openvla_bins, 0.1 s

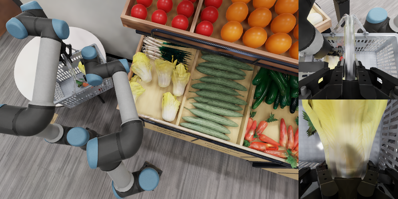R -349 -128 1133, -15 38 91, 85 -41 32, 61. L -451 -207 949, 25 69 68, -87 47 -17, 18. Camera 1331, 0 -33 -94

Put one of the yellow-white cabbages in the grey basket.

128 129 130 127 129 128 63 128 128 128 128 128 128 1
